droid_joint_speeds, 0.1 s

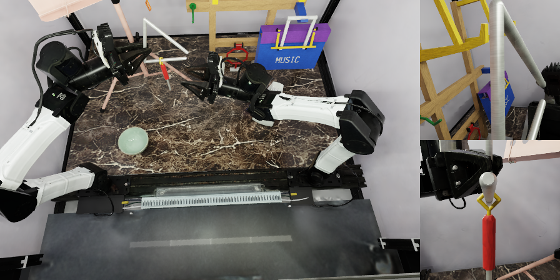R joints 58 93 60 46 -22 4, 228 49 348, 20 96 21, 98 -20 -1, 44. L joints -28 60 60 9 39 4, 247 145 436, 38 -92 12, -91 -39 -16, 8. Camera -189 -3 878, 38 -1 -92, -4 -100 -1

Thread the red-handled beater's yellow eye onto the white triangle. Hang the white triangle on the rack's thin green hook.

[-0.04, -0.09, -0.17, 0.07, -0.04, 0.01, 0.53, 0.00, 0.00, 0.01, 0.00, 0.00, 0.00, 1.00]
